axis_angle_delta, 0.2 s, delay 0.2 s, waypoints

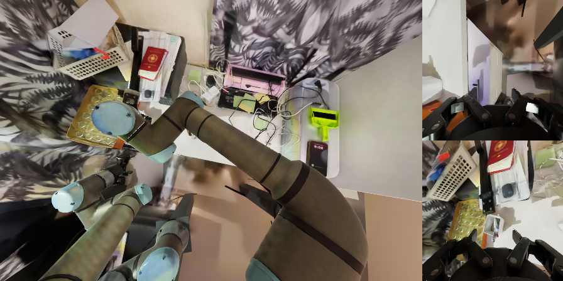R 575 384 187, 42 29 -86, -22 -89 -41, 88. L 387 498 -3, 35 -13 -93, -87 32 -37, 87. Camera 320 119 720, 18 -10 -98, -15 -99 7

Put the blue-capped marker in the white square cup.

right position: -0.2 -0.2 0.7; rotation: 0.42 0.67 0.61 0.6
left position: 0.0 0.0 0.0; rotation: -0.85 0.02 0.53 0.5; gripper: 8.7
